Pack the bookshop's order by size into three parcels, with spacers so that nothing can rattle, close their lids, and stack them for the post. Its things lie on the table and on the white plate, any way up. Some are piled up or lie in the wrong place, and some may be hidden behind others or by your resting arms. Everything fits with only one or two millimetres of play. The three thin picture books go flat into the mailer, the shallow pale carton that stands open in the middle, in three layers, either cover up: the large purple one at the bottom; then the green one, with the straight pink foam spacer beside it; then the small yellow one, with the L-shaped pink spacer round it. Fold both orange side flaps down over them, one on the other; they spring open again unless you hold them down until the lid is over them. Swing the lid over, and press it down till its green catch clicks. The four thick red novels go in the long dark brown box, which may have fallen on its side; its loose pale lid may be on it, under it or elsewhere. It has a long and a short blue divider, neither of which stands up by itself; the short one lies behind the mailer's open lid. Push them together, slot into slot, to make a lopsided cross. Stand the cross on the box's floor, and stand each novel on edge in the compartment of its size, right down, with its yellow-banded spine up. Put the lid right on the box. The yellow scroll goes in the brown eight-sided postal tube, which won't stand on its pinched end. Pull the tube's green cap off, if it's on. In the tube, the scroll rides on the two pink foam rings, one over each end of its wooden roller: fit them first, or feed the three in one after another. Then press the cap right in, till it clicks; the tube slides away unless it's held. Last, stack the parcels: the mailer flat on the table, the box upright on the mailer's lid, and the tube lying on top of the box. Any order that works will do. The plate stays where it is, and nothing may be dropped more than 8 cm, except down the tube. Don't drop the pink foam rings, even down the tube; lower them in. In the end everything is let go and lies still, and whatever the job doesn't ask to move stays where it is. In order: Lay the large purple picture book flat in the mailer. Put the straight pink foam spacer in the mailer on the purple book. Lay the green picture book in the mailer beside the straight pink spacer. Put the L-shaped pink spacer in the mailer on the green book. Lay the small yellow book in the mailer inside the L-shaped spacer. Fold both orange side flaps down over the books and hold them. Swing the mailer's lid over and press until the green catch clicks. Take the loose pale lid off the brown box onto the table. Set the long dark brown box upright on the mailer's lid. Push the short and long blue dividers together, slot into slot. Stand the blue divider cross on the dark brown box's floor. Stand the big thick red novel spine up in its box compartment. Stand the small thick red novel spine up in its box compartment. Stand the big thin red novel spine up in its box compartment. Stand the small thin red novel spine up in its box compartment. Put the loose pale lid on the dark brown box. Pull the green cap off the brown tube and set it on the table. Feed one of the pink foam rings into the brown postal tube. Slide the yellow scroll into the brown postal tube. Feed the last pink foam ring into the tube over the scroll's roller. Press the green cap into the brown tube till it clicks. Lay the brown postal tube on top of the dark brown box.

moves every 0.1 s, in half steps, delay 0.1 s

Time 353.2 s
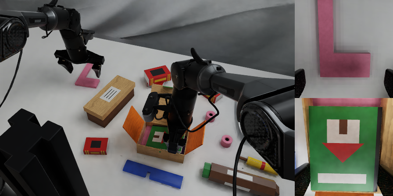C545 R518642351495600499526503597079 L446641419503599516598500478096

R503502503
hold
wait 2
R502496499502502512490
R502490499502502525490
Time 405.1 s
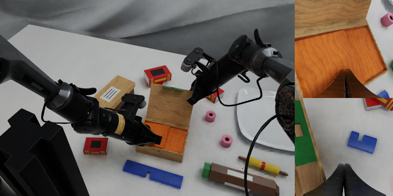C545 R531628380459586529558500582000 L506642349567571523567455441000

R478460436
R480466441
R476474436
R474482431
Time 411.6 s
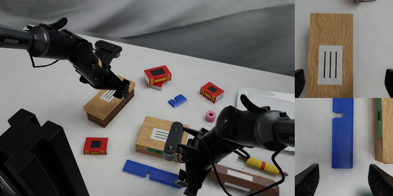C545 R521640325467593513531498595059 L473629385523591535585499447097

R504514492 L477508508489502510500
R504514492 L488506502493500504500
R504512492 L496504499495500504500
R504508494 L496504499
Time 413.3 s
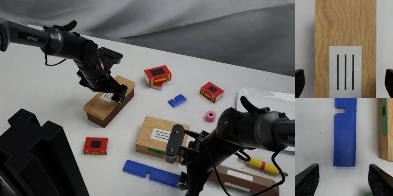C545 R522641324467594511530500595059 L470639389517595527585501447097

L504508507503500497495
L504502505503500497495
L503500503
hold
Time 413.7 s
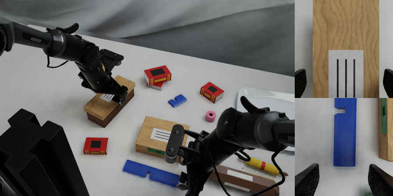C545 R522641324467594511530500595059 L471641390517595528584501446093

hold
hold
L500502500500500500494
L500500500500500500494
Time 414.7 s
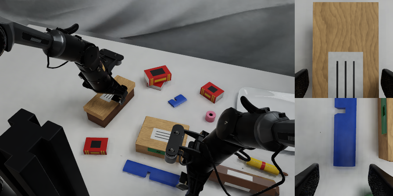C545 R522641324467594511530500595059 L471641390518594529585500447086

hold
hold
hold
hold
L500500500500500500479
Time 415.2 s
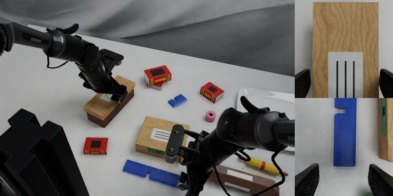C545 R522641324467594511530500595059 L471641390518594529585500447083

L500500500500500500479
L500500500500500500489
L500500500500500500490
L500500500500500500490
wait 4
L500488500
L500476500
L494452506502500499490
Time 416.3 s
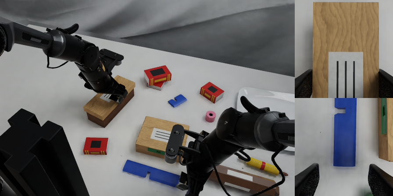C545 R522641324467594511530500595059 L471641390518594529585500447073

L486428515506500498490
L461422541513500494490
L437426562518500492490
L419466572515502495490
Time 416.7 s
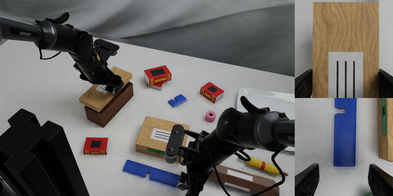C545 R522641324467594511530500595059 L467632394519593532585501447073

L413502574510502499490
L425540566501502502490
L435570556495500504490
L450574540491500505490
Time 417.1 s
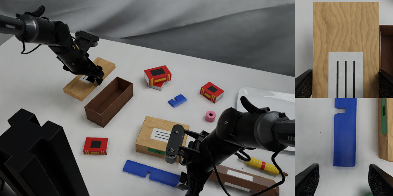C545 R522641324467594511530500595059 L453635404519592534585502447073

L462566530492500503490
L476542523
L485524518498500501490
L494506515
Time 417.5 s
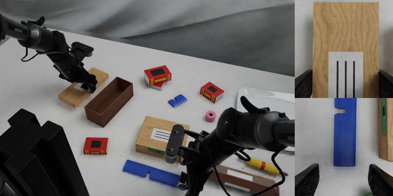C545 R522641324467594511530500595059 L446646407518594528585500447073

L500496513
L501494508
L500494506
L499496504
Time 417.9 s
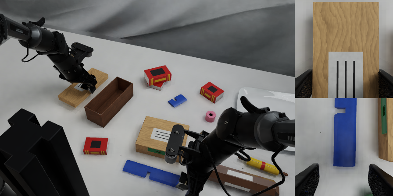C545 R522641324467594511530500595059 L446647408518594528585500447073

L499496504
L499496504
L501496504
L501498502
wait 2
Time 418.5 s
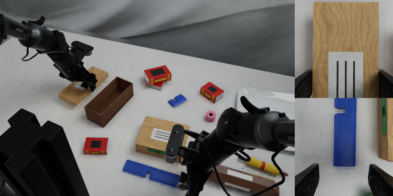C545 R522641324467594511530500595059 L446646409518594529585500447073

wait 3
L499510498
L499516498
L499518498
L500520500
L500516500
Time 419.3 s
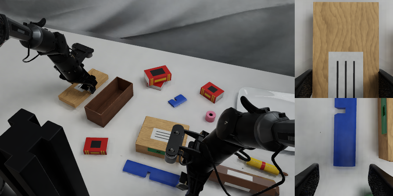C545 R522641324467594511530500595059 L446648409517595528584500446073

L501516502
L501516502
L501512502
L500508500
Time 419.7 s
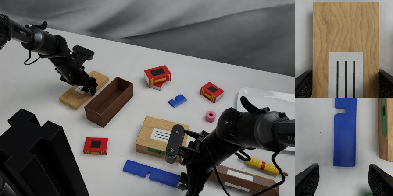C545 R522641324467594511530500595059 L446651409517595528584500446073

L500504500
hold
hold
L500502500502498499515
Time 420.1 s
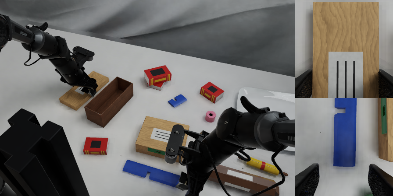C545 R522641324467594511530500595059 L446651409517595528584500446073

L500502500502500499515
L500502500502500499510
hold
hold
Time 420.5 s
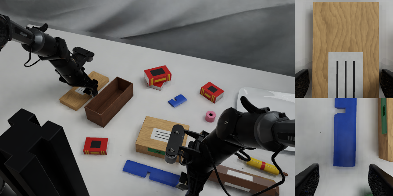C545 R522641324467594511530500595059 L446652409518594529585501447086

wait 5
L501488502
L501476502
L504450499
L507428496502500499500
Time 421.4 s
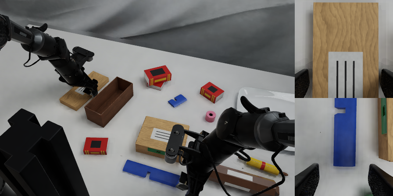C545 R522641324467594511530500595059 L446650409518594529584500446086

L528412482506500498500
L546408467509502497500
L568426445505502496505
L580446426499502498505
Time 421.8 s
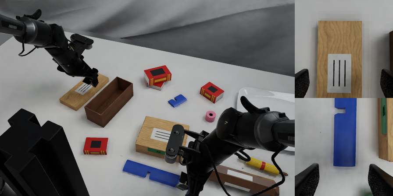C545 R522641324467594511530500595059 L450637407519592534585502447087

L581466415
L580476412494500500500
L562492422492500503500
L549504433491500505500
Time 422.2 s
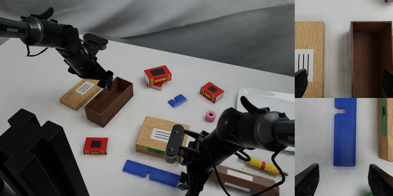C545 R522641324467594511530500595059 L463631395521592533584501446091

L528514452491498505500
L515516470491498505500
L505510484495500504500
L502508489
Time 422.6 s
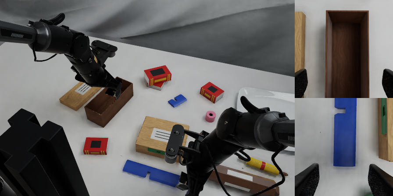C545 R522641324467594511530500595059 L468632388519593530585500447091

L501508491
L501506491
L502506493
L502506493
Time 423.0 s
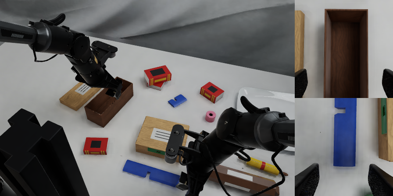C545 R522641324467594511530500595059 L469632388519593530585500447091

L500504494
L498504494
hold
hold
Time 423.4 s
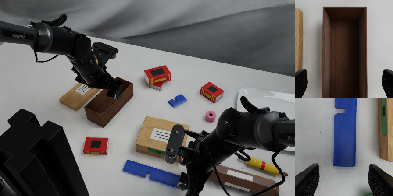C545 R522641324467594511530500595059 L469633387518594529584500446091

hold
R489526504 L505526509
R479552507 L510550518
R477560508 L514556523
R477552508 L517546524
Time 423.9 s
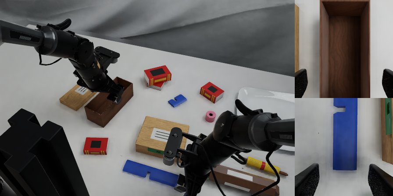C545 R520646324467594510531501595059 L469638387517595527584500446091

R483532506 L513526521
R489520504 L510512518506500498500
R492510503502498499495 L509500514505500496495
R494506500502498499495 L509494514505500496495
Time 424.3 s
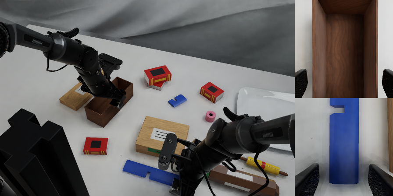C545 R519651325467594510532501595059 L470644389516595526584501446090

R496502499 L509492514505500496500
R496502499 L509492514505500496500
R497502497 L509492514507500496500
R497502499 L506492511505500496500
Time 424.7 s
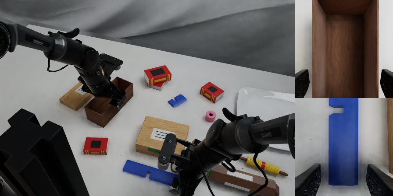C545 R518652326467594511532500595055 L470644389516595527584501446086

R497502499500498500495 L504494507504500499494
R497500499500498500495 L501496504502500499494
hold
hold
